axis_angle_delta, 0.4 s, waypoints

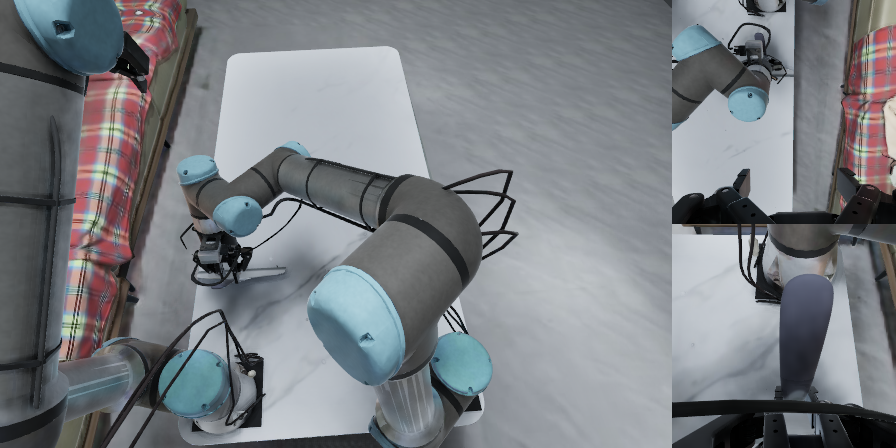R 253 229 109, -31 1 -95, 0 100 0, 26. L 378 306 568, 29 0 -96, 0 100 0, 88. Camera -138 -11 961, 52 -3 -85, -7 -100 -1

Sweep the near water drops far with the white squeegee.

right position: 3.6 0.0 -0.2; rotation: -0.35 0.94 0.06 0.2; gripper: 0.0
left position: 0.0 0.0 0.0
